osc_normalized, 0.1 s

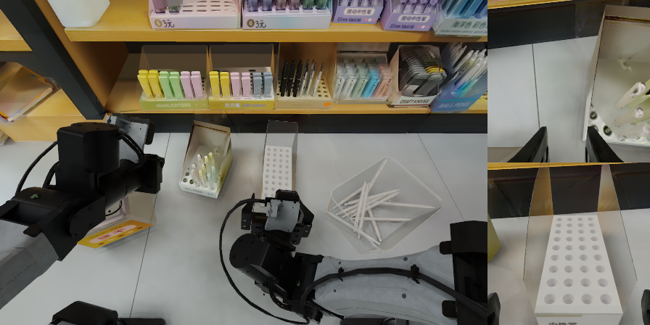R 258 -53 79, 96 -7 -26, -8 -100 -1, 98. L 315 213 155, 76 -13 -64, -16 -99 1, 27. Camera 25 20 581, 56 0 -83, 0 -100 0

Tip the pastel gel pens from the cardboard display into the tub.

[-0.017, 0.003, 0.009, 0.001, 0.012, 0.001, -1.00, 0.008, -0.047, -0.051, -0.007, -0.068, -0.022, 0.47]
